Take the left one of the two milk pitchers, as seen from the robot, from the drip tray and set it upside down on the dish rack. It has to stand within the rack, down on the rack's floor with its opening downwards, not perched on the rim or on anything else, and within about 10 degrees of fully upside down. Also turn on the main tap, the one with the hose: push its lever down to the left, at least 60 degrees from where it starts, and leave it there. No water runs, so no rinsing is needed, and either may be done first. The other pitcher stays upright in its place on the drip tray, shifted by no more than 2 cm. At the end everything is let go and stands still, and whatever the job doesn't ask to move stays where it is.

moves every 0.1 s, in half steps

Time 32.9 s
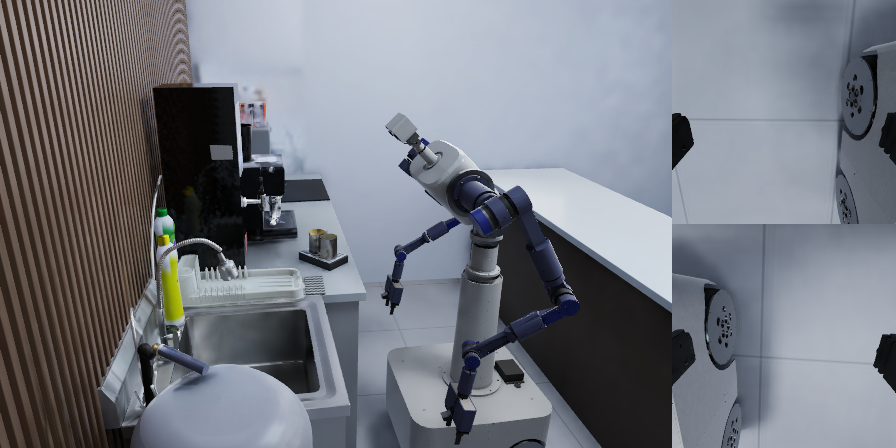C520 R566821812483599498486500599082e649699827 L599822600485599497489501599082e680698607

B504503494
R504500501 B507507491
R504498501 B510511488
R504498501 B513513486
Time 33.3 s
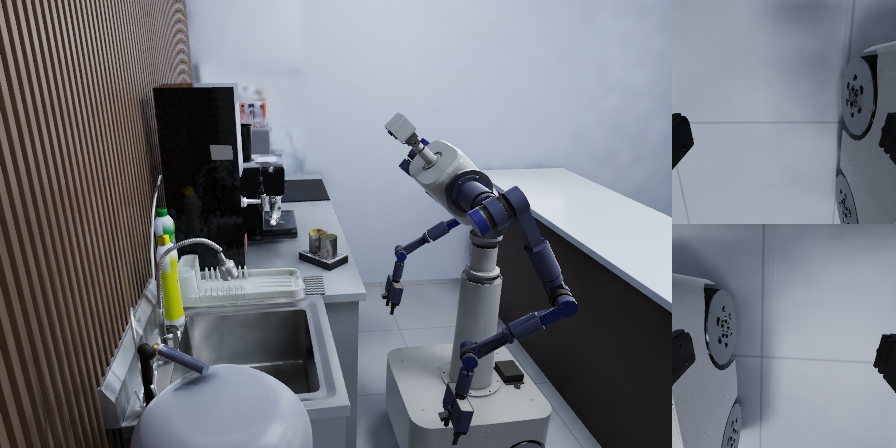C520 R566821812483599498487500599082e649699826 L596822599485599497490501600082e677698606

B514514485
B514514485
B514514485
B514514485
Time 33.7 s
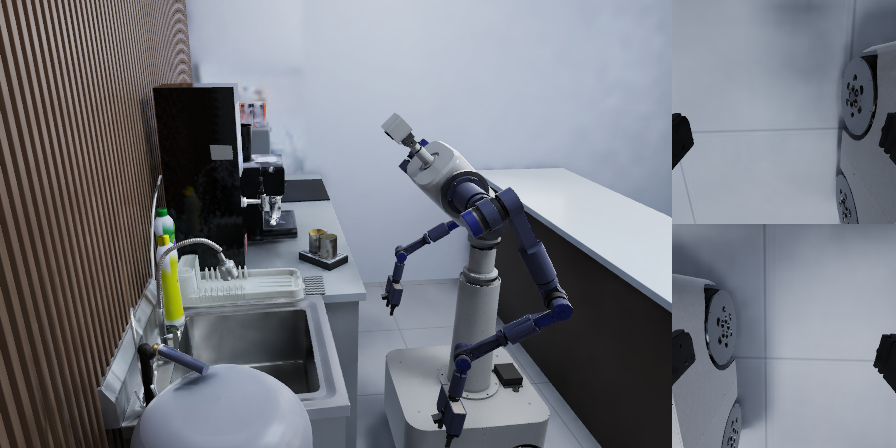C520 R566821810483599498490500599082e649699821 L590822596485599498493501600082e671698601

B514514485
B513514485
B513514484
B513515484
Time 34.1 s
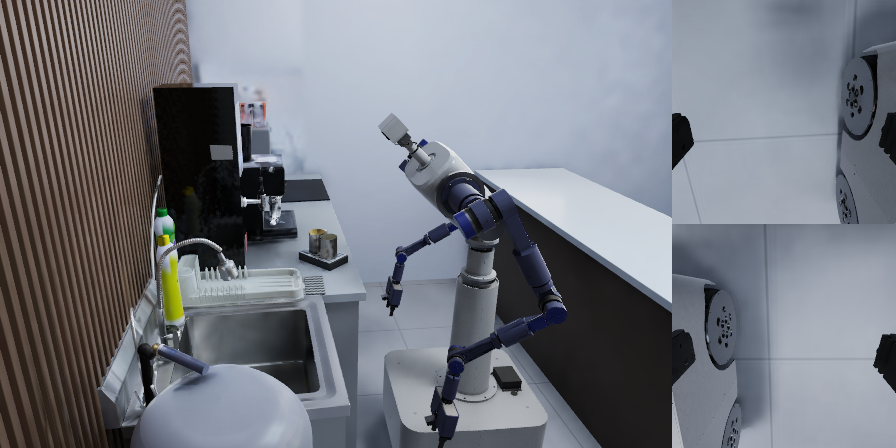C520 R566821808483599499493500600082e650699817 L583822594485599498496501600082e665698596

B514515484
B514515485
B514514485
B514514485
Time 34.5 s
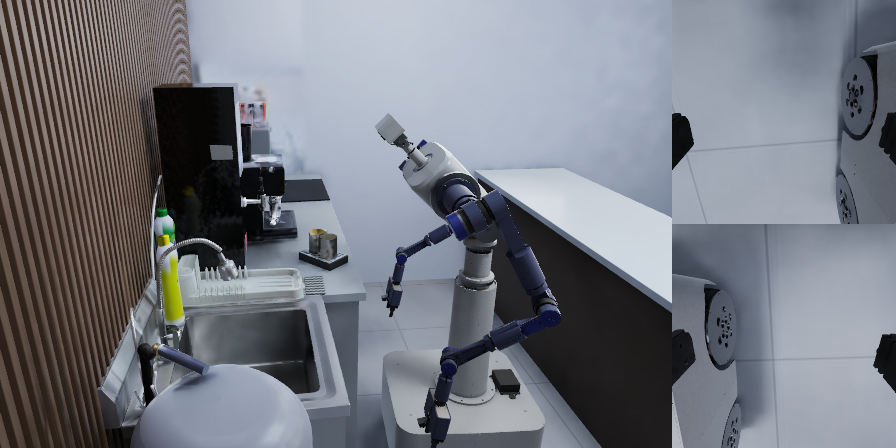C520 R565821806483599499496500600082e650699813 L577822591485599499499501600082e659698591

B514514485
B514514484
B514514485
B510511489
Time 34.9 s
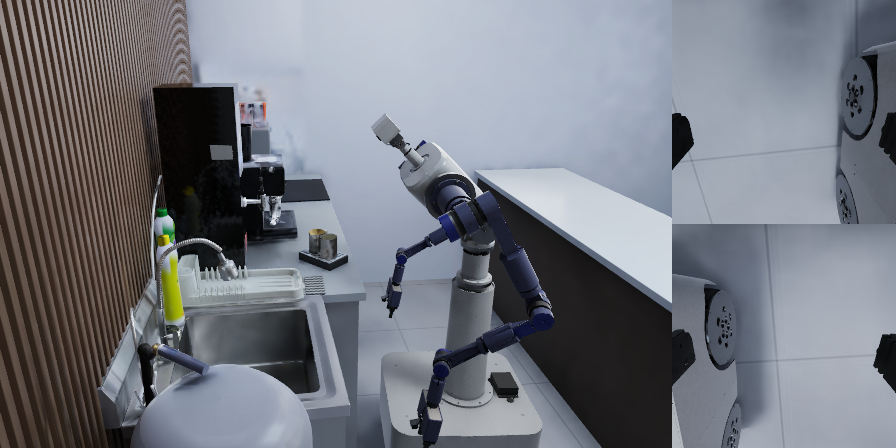C520 R565821804483599500499500600082e649699809 L570822589485599499502501600082e652698587

B506507493
B503504496
hold
hold
